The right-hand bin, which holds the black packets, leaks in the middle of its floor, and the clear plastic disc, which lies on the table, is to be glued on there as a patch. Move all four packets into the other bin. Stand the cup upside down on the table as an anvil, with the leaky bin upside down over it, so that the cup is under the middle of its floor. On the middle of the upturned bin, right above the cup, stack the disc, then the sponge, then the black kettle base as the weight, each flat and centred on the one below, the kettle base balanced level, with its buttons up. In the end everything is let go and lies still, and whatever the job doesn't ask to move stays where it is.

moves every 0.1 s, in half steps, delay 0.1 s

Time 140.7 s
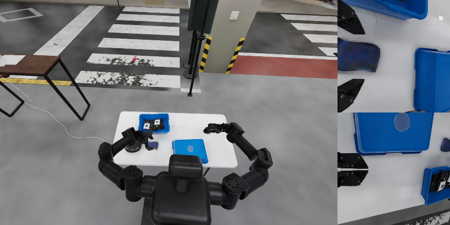C552 R594784413459586530505469595004e642709309 L474821393550587504507500400100e408724324

L498524500
L498508502500500500460
L500502500500500500460
L498500500500500500460
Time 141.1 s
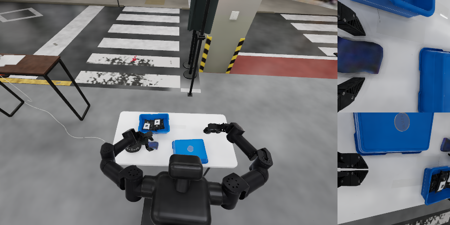C552 R594784413459586530505469595004e642709309 L473824393550587503507500400078e410726325

L498500500500500500460
L498504498500500502460
L498504498500500502460
L498504498500500500460
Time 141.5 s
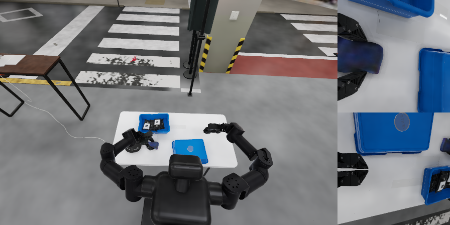C552 R594784413459586530505469595004e642709309 L473823393550587503507500400071e410726325

L498494500
L498484500
L500446500
L506412503
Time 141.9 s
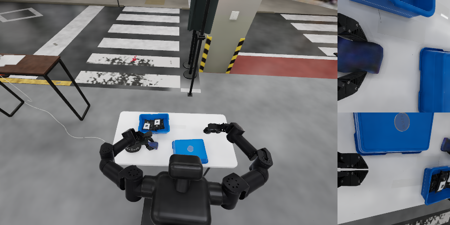C552 R594784413459586530505469595004e642709309 L472821392549587503507499400071e408724324

L524392505502498498490
L538390499502494498490
L574404491502488496490e489484493
L599422486502482498490e502502502
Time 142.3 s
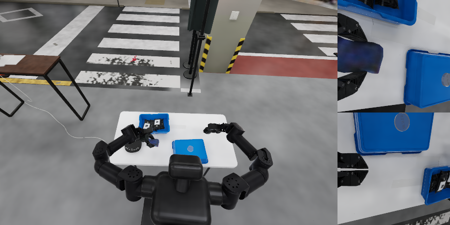C552 R594784413459586530505469595004e642709309 L478801392548588507515499401071e405718323

L627440472502480496490
L637448471502480496490
L637460469500480498490
L638464475502480498490
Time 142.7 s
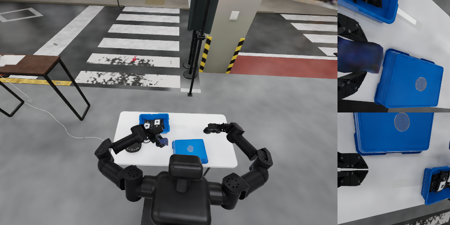C552 R594784413459586530505469595004e642709309 L504793387546588515532500405071e412724328

L640474477502480496490
L642480480501480496490
L639490481499480496490
L639494483499480496490
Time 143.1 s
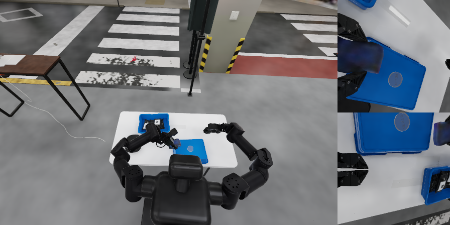C552 R594784413459586530505469595004e642709309 L532790383543587524546502411071e435738335

L637500481496480498490
L640500479497480496490e633530499
L607500483497484496490e582502504
L574504491498490500490
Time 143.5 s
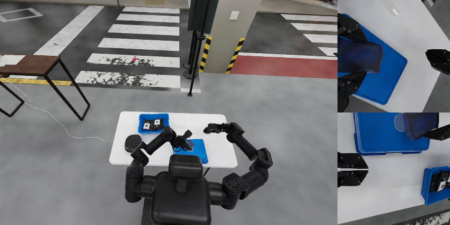C552 R594784413459586530505469595004e642709309 L559791379540587529558500419071e460748335

L536500499
L512496498
L499496504
L501496504
